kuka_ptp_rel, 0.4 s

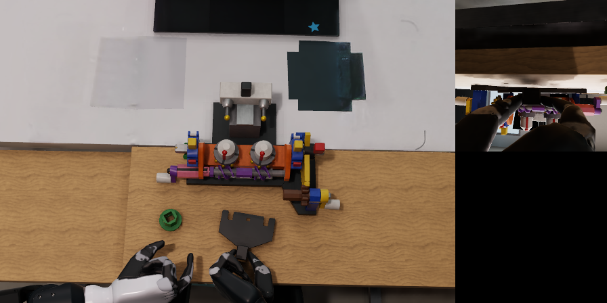R joints -41 -27 91 -25 -126 -3 46, 336 -13 22, 86 -7 -51, 6 100 -3, 19, tips 10 94 162, 10 138 176, -5 100 117, -19 108 113, -38 117 111. L joints -29 56 -75 -26 129 9 4, 319 101 73, 91 -26 -31, -31 -94 -11, 42, tips 10 98 159, 11 163 162, 26 112 111, 34 109 111, 57 108 108. Camera 119 -9 1117, 35 3 -94, 10 -100 0

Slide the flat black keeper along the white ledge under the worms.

R: PTP_REL {A1 0.52, A2 0.15, A3 0.09, A4 1.16, A5 -0.63, A6 0.72, A7 -0.75}
R: GRIP(0.1)
L: GRIP(47.1)
